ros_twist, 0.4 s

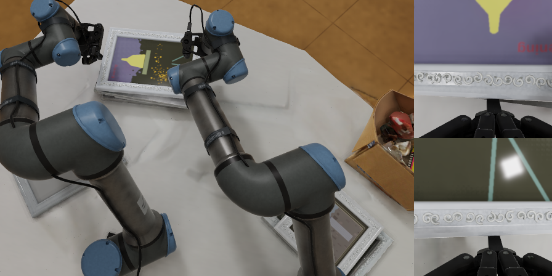R 717 167 113, 9 19 -98, 97 19 13, 1. L 647 552 114, 16 -15 -97, -97 -18 -13, 1. Camera 125 -14 1148, 30 9 -95, 28 -96 0

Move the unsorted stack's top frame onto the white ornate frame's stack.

right_twist: {linear: {x: -0.033, y: -0.051, z: 0.030}, angular: {x: 0.02, y: -0.02, z: -0.05}}
right_gripper: {position: 0.000}
left_twist: {linear: {x: -0.016, y: -0.046, z: 0.030}, angular: {x: 0.02, y: -0.02, z: -0.05}}
left_gripper: {position: 0.000}
